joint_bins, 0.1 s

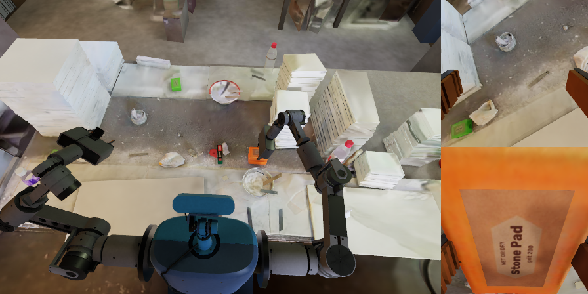R joints 17 84 -24 103 91 109, 514 -224 59, 0 20 -98, -100 0 0, 56. L joints -78 23 -116 -102 101 -18, 370 403 371, 77 0 -64, -35 -84 -41, 68. Camera -103 -46 1084, 53 2 -85, 4 -100 1

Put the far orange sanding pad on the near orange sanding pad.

127 128 127 128 127 128 185 128 128 128 128 128 128 255
